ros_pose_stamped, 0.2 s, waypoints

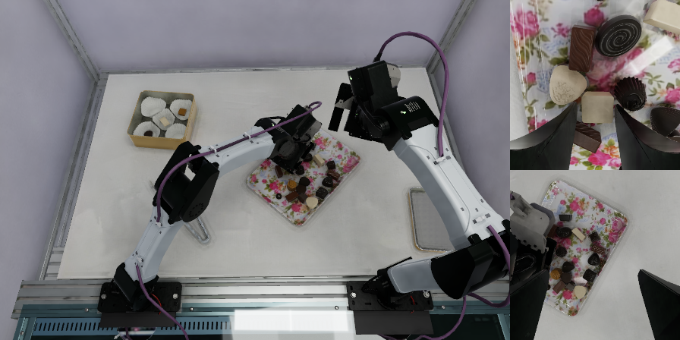R 327 -216 258, 68 -9 -72, -24 -96 -10, 87. L 363 -77 22, 36 -29 -89, -64 -77 -1, 36. Camera -171 0 948, 49 2 -87, 0 -100 -2
right_pose: {position: {x: 0.3268, y: -0.2161, z: 0.2578}, orientation: {x: -0.919, y: 0.133, z: -0.371, w: 0.003}}
right_gripper: {position: 0.0874}
left_pose: {position: {x: 0.3634, y: -0.0767, z: 0.0219}, orientation: {x: 0.913, y: -0.332, z: 0.223, w: 0.077}}
left_gripper: {position: 0.0356}

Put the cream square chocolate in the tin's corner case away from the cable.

right_pose: {position: {x: 0.3269, y: -0.2160, z: 0.2580}, orientation: {x: -0.919, y: 0.134, z: -0.372, w: 0.003}}
left_pose: {position: {x: 0.3633, y: -0.0766, z: 0.0223}, orientation: {x: 0.914, y: -0.332, z: 0.222, w: 0.077}}
left_gripper: {position: 0.0352}
